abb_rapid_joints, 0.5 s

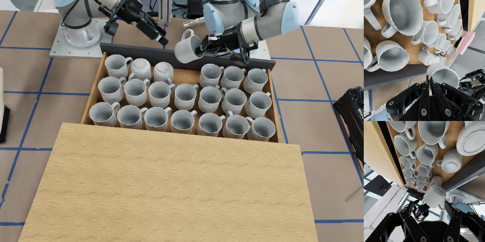R joints 99 -116 145 -147 -42 95, 276 9 263, 20 78 -60, -91 -8 -41, 87. L joints -73 -66 -136 -101 50 13, 248 127 194, -20 -74 -64, 36 -66 66, 6. Camera 878 14 795, -49 7 -87, 2 100 7
T_ROB_R: MoveAbsJ [99.4,-116.3,144.5,-147.0,-42.3,95.2], vmax, fine, tool0;
T_ROB_R: g_MoveTo 87.2;
T_ROB_L: MoveAbsJ [-72.8,-65.6,-136.3,-101.5,49.8,13.2], vmax, fine, tool0;
T_ROB_L: g_MoveTo 5.7;

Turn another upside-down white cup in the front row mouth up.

T_ROB_R: MoveAbsJ [107.0,-116.0,132.5,-126.8,-60.4,118.6], vmax, fine, tool0;
T_ROB_R: g_MoveTo 87.6;
T_ROB_L: MoveAbsJ [-92.6,-60.6,-134.7,-80.0,67.0,-31.7], vmax, fine, tool0;
T_ROB_L: g_MoveTo 0.0;
